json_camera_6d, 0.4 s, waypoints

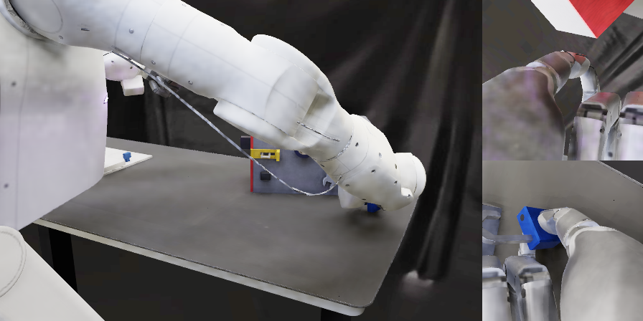R 288 92 975, 65 22 73, 70 21 -69, 12, tips -40 -90 192, -38 -108 192, -23 -77 97, -3 -80 91, 15 -86 82. L -99 -176 1108, 77 63 1, 17 -22 96, 0, tips -35 95 189, -36 100 189, -20 77 100, 0 78 93, 19 82 85. Camera 397, 0 -96 -29
{"right": {"position": [0.288, 0.092, 0.975], "rotation": [0.303, -0.953, 0.024, 0.698, 0.205, -0.686], "gripper": 0.012, "thumb": [-0.040, -0.090, 0.192], "index": [-0.038, -0.108, 0.192], "middle": [-0.023, -0.077, 0.097], "ring": [-0.003, -0.080, 0.091], "little": [0.015, -0.086, 0.082]}, "left": {"position": [-0.099, -0.176, 1.108], "rotation": [-0.610, 0.742, 0.278, 0.168, -0.221, 0.961], "gripper": 0.000, "thumb": [-0.035, 0.095, 0.189], "index": [-0.036, 0.100, 0.189], "middle": [-0.020, 0.077, 0.100], "ring": [0.000, 0.078, 0.093], "little": [0.019, 0.082, 0.085]}}

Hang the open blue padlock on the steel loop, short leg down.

{"right": {"position": [0.276, 0.065, 0.940], "rotation": [0.303, -0.953, 0.023, 0.698, 0.205, -0.686], "gripper": 0.000, "thumb": [-0.040, -0.090, 0.192], "index": [-0.038, -0.108, 0.192], "middle": [-0.023, -0.077, 0.098], "ring": [-0.003, -0.080, 0.091], "little": [0.015, -0.087, 0.082]}, "left": {"position": [-0.099, -0.176, 1.108], "rotation": [-0.611, 0.741, 0.278, 0.168, -0.222, 0.960], "gripper": 0.000, "thumb": [-0.035, 0.095, 0.189], "index": [-0.036, 0.099, 0.189], "middle": [-0.020, 0.077, 0.100], "ring": [0.000, 0.078, 0.093], "little": [0.019, 0.082, 0.085]}}
